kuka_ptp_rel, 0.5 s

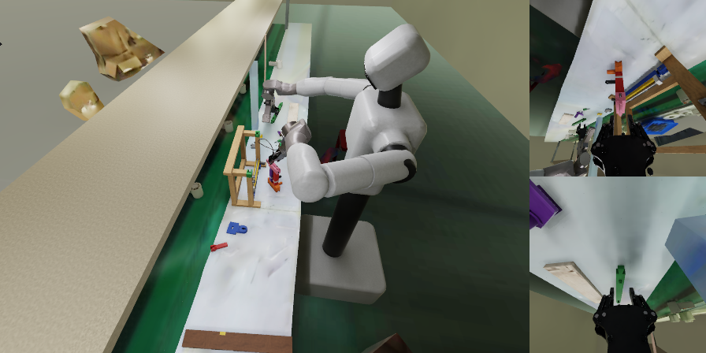R joints 62 52 -67 -44 -42 3 79, 460 -630 54, -8 -49 -87, 99 -14 0, 35. L joints -101 32 107 -114 54 -39 -36, 379 -26 174, 31 -38 -87, 77 63 0, 31. Camera 303 798 906, 10 -70 -71, -99 -15 0

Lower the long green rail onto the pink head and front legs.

R: PTP_REL {A1 -0.92, A2 -0.73, A3 -0.15, A4 2.82, A5 0.18, A6 -0.99, A7 -2.50}
R: GRIP(36.2)
L: PTP_REL {A1 -0.05, A2 -0.11, A3 -0.01, A4 0.17, A5 -0.18, A6 -0.20, A7 0.02}
L: GRIP(31.4)
